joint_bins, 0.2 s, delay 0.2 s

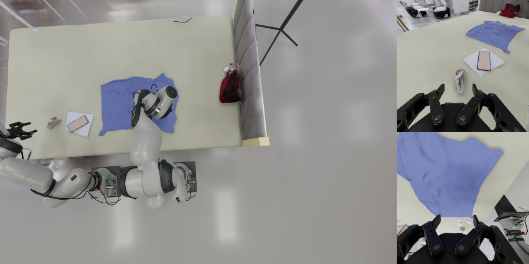R joints -67 -5 71 -137 52 125 58, 479 -140 227, 1 57 -82, -100 0 -1, 89. L joints 40 45 31 -90 -60 94 142, 412 770 122, 46 -54 -70, -76 -65 1, 79. Camera 183 -469 1315, 10 0 -100, -6 -100 -1

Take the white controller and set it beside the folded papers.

128 128 128 128 128 128 128 255 128 128 128 128 128 128 128 224
